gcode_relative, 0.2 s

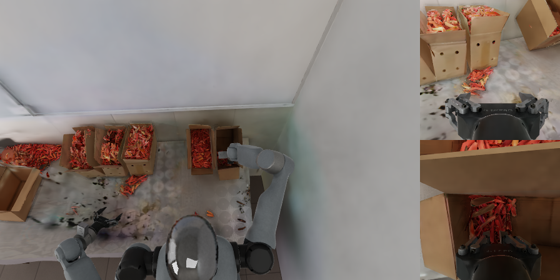R 634 -207 119, 39 4 -92, 92 1 39, 19. L 302 467 192, 76 -31 -57, -38 -93 0, 102. Camera -84 -37 1446, 55 -4 -83, -6 -100 1

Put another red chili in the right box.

T1 G91 G1 X-11.4 Y0.7 Z25.0 A0.0 B0.0 C0.0 S19.9
T2 G91 G1 X0.0 Y0.0 Z0.0 A0.0 B0.0 C0.0 S101.8
